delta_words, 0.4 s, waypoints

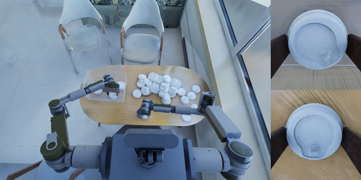R 59 1239 368, 0 100 0, -73 0 -69, 73. L -214 1230 549, 0 100 0, 100 0 -10, 76. Camera 1268, -1 90 43, 100 1 0

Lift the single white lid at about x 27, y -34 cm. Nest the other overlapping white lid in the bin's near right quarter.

R down 5 tipaway 0 close 40 L down 5 tipaway 0 close 40
